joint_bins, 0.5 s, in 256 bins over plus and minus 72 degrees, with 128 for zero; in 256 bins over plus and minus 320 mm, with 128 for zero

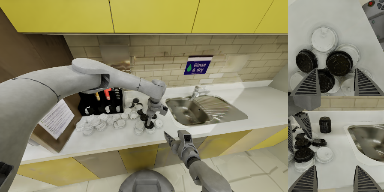R joints -110 -4 -12 -156 -5 -38 -7, 376 -166 107, 85 4 -53, 5 -100 0, 88. L joints -42 9 109 -96 -22 63 -56, 502 -27 87, 16 8 -98, -92 38 -12, 84. Base. Camera 58 25 648, 81 0 -58, 0 -100 0

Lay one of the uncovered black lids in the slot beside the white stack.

128 128 128 128 128 128 128 189 129 128 129 128 129 128 129 184 128 128 128
